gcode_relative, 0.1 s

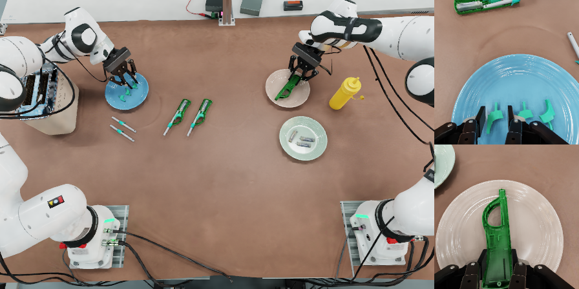R 604 -292 37, -35 35 -87, 71 71 0, 37. L 613 439 29, -34 -38 -86, -75 66 0, 34. Camera -40 44 1050, 33 1 -95, -2 -100 -2

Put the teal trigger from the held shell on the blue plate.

T1 G91 G1 X0.0 Y0.0 Z0.0 A0.0 B0.0 C0.0 S5.6
T2 G91 G1 X-0.8 Y0.4 Z0.7 A0.0 B0.1 C-0.1 S34.3
